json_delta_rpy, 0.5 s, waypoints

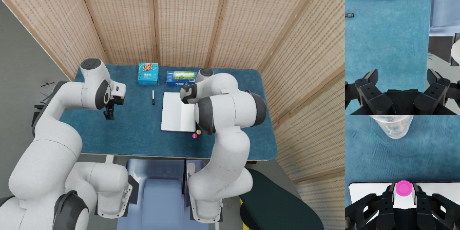R 525 -205 61, 1 0 -100, -100 1 -1, 28. L 324 244 299, -1 0 -100, -100 -1 1, 85. Camera -119 -45 1124, 47 0 -88, 4 -100 2

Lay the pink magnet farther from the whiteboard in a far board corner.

{"right": {"position": {"x": 65.5, "y": 29.2, "z": -2.4}, "rotation": {"roll": 0.1, "pitch": 0.4, "yaw": -0.1}, "grip": 0.00}}
